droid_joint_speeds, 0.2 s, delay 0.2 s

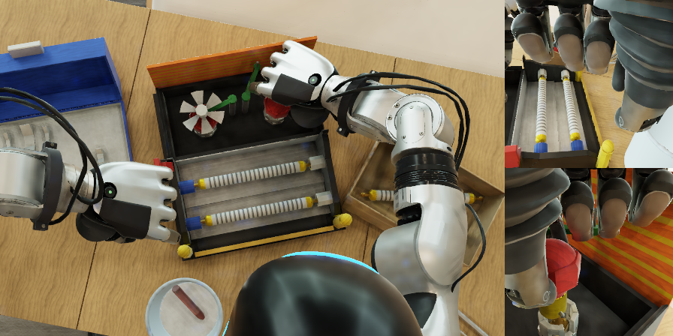R joints -104 -29 60 76 -65 -58 -7, 367 3 101, -5 7 -100, -42 -90 -5, 34, tips -12 -83 137, -13 -130 139, 0 -89 87, 13 -92 84, 29 -94 79. L joints -49 84 -35 -10 25 -51 3, 164 124 199, -27 -5 -96, 20 -98 0, 24, tips -7 86 142, -9 122 145, 3 86 87, 16 91 87, 32 92 84. Camera 149 27 879, 16 0 -99, 18 -98 3

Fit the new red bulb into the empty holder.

[-0.01, 0.10, 0.11, 0.22, -0.14, 0.03, -0.29, 0.79, 0.000, 0.000, 0.000, 0.000, 0.000, 0.000, 0.000, 0.000, 0.000, 0.000, 0.000, 0.000, 0.000, 0.000, 0.000, 0.00, 0.00, 0.00, 0.00, 0.00, 0.00, 0.00, 0.73, 0.000, 0.000, 0.000, 0.000, 0.000, 0.000, 0.000, 0.000, 0.000, 0.000, 0.000, 0.000, 0.000, 0.000, 0.000]
